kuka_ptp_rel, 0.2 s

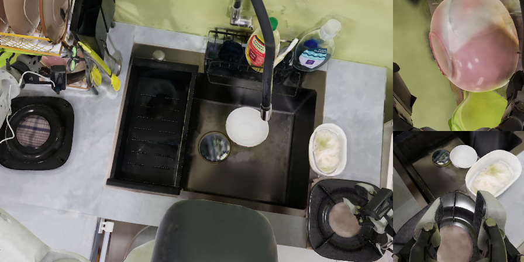R joints -1 32 -10 -116 -30 -52 -1, 289 -371 150, 53 69 -49, 79 -61 -1, 40. L joints -29 -34 74 -64 63 13 27, 586 507 110, 81 -27 -53, -50 16 -85, 120. Camera 161 14 1166, 23 3 -97, 14 -99 0

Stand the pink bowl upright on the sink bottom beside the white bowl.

R: GRIP(39.7)
L: PTP_REL {A1 0.37, A2 -1.74, A3 0.22, A4 1.58, A5 -0.08, A6 -3.23, A7 0.63}
L: GRIP(119.8)
